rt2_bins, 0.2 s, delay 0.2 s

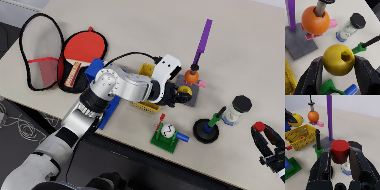R 358 -226 183, 70 69 -17, 70 -71 -1, 22. L 379 -30 165, 55 -58 -59, -43 -81 40, 39. Camera 74 -59 687, 43 21 -88, 44 -90 0

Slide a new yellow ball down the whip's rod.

0 128 128 128 128 128 128 255 128 123 129 127 131 126 156
